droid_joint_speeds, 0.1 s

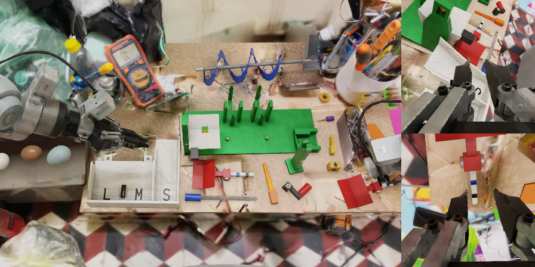R joints 45 63 -147 97 54 -18 -7, 373 -391 68, 7 -21 -97, 99 14 4, 26. L joints -10 -27 77 -84 -66 6 48, 411 173 170, 3 -78 -63, -87 -33 36, 15. Camera 103 46 844, 44 1 -90, 1 -100 -1

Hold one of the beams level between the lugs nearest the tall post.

[-0.04, -0.09, 0.08, -0.04, -0.25, -0.10, -0.09, 0.70, 0.00, 0.00, 0.00, 0.00, 0.00, 0.00, 0.00, 0.83]
